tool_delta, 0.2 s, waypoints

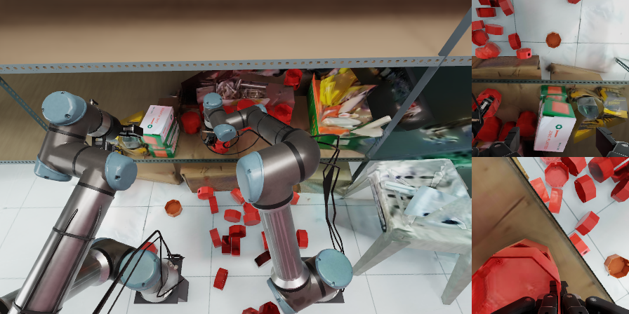R -136 983 761, -9 99 7, -59 0 -81, 5. L -386 644 539, -1 88 48, -100 -1 -1, 87. Camera 1424, -2 82 57, 100 3 0

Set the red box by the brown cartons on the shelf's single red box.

R501499501500500500523
